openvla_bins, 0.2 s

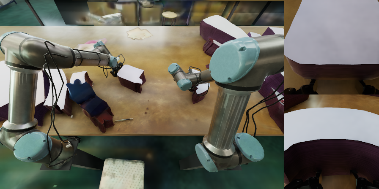R 412 -59 959, 67 38 64, 11 80 -58, 57. L -176 -167 1036, 50 69 51, -46 72 -52, 75. Camera 762, 0 -58 -81

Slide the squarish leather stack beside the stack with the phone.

133 128 128 128 128 127 167 133 129 128 128 130 128 217
